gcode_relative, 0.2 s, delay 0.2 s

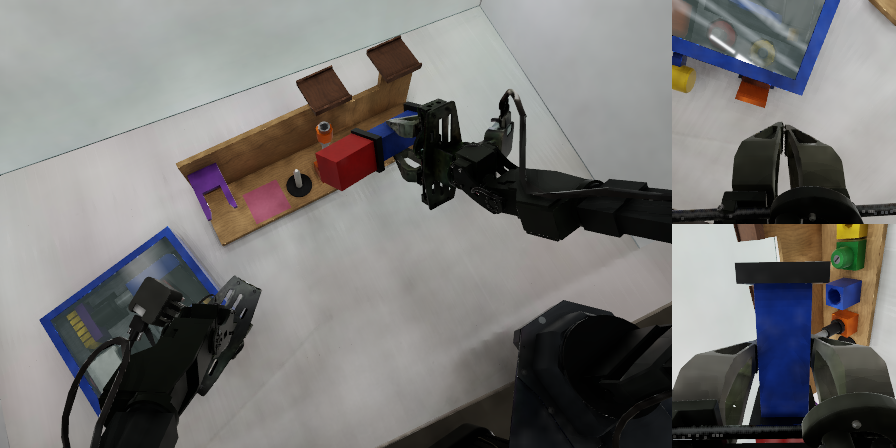R 414 -239 200, 84 8 -53, -54 16 -83, 37. L 300 111 102, 15 -5 -99, 50 -86 12, 0. Camera 153 15 763, 31 -17 -94, -51 -86 -1

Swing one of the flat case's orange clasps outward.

T1 G91 G1 X8.4 Y-3.4 Z3.7 A-0.4 B-1.8 C-0.9 S0.0
T2 G91 G1 X0.7 Y4.5 Z-0.7 A0.8 B0.2 C-2.1 S0.0
